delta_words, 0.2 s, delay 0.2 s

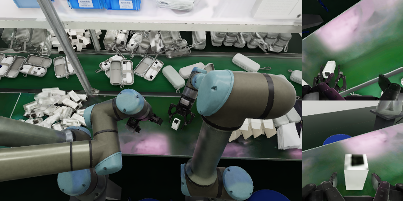R 136 938 393, -37 65 -67, -87 0 48, 70. L -7 765 365, 19 94 29, -84 0 54, 87. Camera 964, 0 86 50, 100 0 0

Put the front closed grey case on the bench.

R right 2 up 15 away 4 tipaway 8 tipright 4 open 18 L left 26 up 12 away 2 ccw 2 open 1
